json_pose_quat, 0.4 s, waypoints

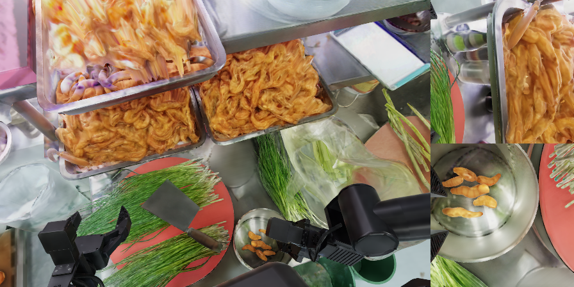R 196 -229 183, 27 13 -96, 81 -56 15, 35. L 378 218 338, 81 -15 -57, -17 -99 2, 103. Camera 145 -2 1029, 42 -13 -90, -29 -96 0
{"right": {"position": [0.196, -0.229, 0.183], "rotation": [0.006, 0.871, 0.468, 0.149], "gripper": 0.035}, "left": {"position": [0.378, 0.218, 0.338], "rotation": [0.046, 0.882, -0.070, 0.463], "gripper": 0.103}}

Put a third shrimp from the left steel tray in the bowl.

{"right": {"position": [0.196, -0.229, 0.206], "rotation": [0.007, 0.871, 0.465, 0.158], "gripper": 0.036}}
